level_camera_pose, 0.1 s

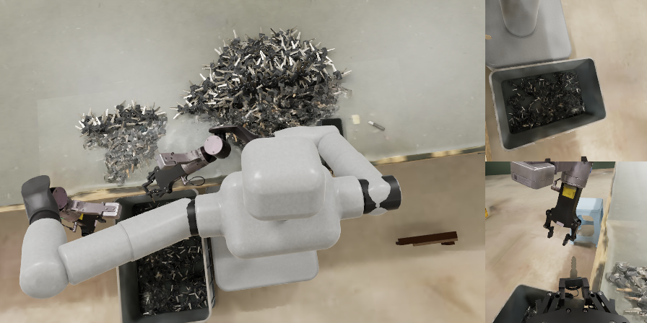R -286 1232 140, -85 27 -45, -43 11 89, 22. L -451 1288 21, 24 93 -29, -5 -28 -96, 41. Camera 1350, 0 98 18, 100 0 0
R428808285415527455457511589022 L387822255524593471495472404041

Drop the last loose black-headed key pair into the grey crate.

R428809280415525454454508588012
